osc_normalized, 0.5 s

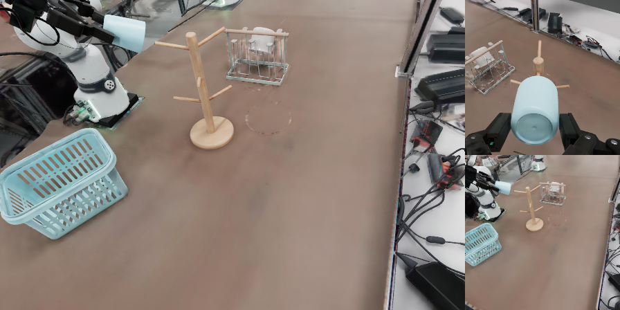R 306 -99 390, 57 47 -67, 64 -77 1, 58. Camera 840 -536 643, -36 56 -75, 90 41 -12

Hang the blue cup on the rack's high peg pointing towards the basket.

[0.196, 0.161, -0.213, -0.003, 0.001, 0.004, 0.43]
